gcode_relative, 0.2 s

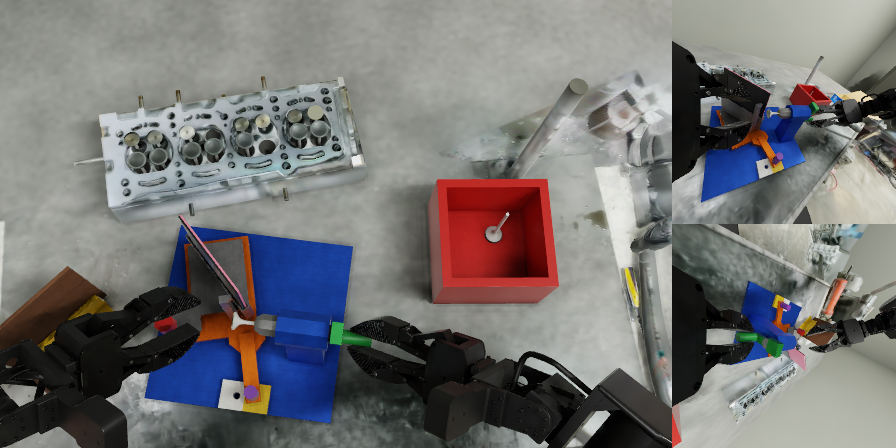R 298 -30 96, 44 76 -48, 86 -21 47, 19. L 339 182 141, 40 -71 -57, -70 16 -70, 39. Camera 156 16 993, 32 -3 -95, -9 -100 0

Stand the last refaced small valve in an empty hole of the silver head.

T1 G91 G1 X0.0 Y0.0 Z0.0 A0.0 B0.0 C0.0 S0.0
T2 G91 G1 X-0.5 Y-10.9 Z-0.3 A-5.9 B-14.0 C-4.4 S37.6
